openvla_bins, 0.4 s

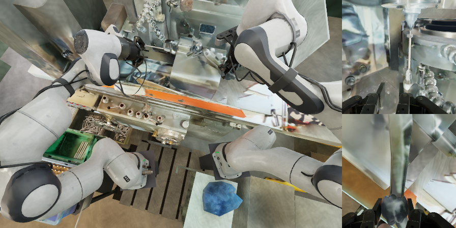R 263 -185 694, 5 35 94, 89 -45 12, 44. L -129 -306 760, 41 -27 87, 18 -91 -36, 26. Camera 1059, -2 -33 -94

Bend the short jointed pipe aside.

120 132 127 128 132 137 11 128 128 128 128 128 128 74
